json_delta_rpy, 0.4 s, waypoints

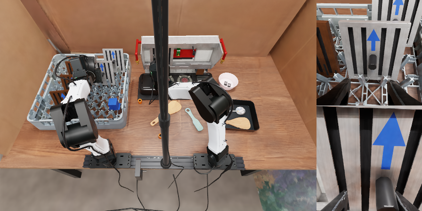R 481 16 220, 99 1 -14, 1 -100 3, 42. L 415 352 201, 80 5 -60, 5 -100 -2, 37. Camera -196 12 880, 52 1 -86, 1 -100 -1

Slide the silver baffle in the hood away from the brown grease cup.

{"right": {"position": {"x": -8.2, "y": 45.6, "z": -1.1}, "rotation": {"roll": 1.0, "pitch": -0.6, "yaw": 0.1}}, "left": {"position": {"x": 23.6, "y": -1.3, "z": -47.3}, "rotation": {"roll": -1.5, "pitch": 1.6, "yaw": -1.7}, "grip": 0.41}}
